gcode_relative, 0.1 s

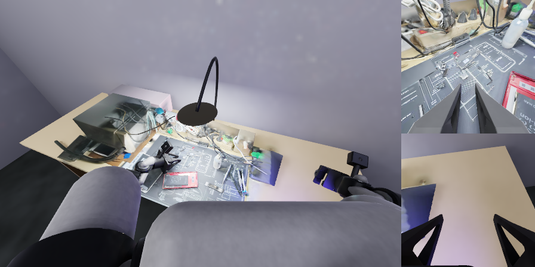R 313 -433 133, 61 -34 -71, -49 -87 -1, 89. L 465 173 31, 48 -73 -48, -83 -55 0, 24. Base. Camera 63 61 633, 69 0 -72, 0 -100 1

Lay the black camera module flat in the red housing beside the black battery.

T1 G91 G1 X0.0 Y0.0 Z0.0 A0.0 B0.0 C0.0 S89.0
T2 G91 G1 X8.9 Y-2.6 Z2.4 A-0.5 B-0.4 C1.5 S25.4
